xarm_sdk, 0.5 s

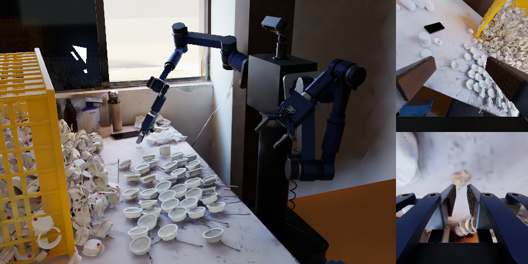R 524 -429 44, 39 -27 -88, 57 82 0, 18. L 310 528 369, 76 0 -65, 34 -85 40, 75. Camera 933 1618 845, -32 -88 -34, -94 34 0
right.set_servo_cartesian([524.2, -429.4, 44.4, 179.8, 28.3, 144.8])
right.set_gripper_position(204)
left.set_servo_cartesian([309.9, 528.0, 368.9, 148.1, -40.0, 43.7])
left.set_gripper_position(846)

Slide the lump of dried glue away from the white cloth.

right.set_servo_cartesian([537.0, -442.5, 44.0, 179.9, 28.3, 138.6])
right.set_gripper_position(197)
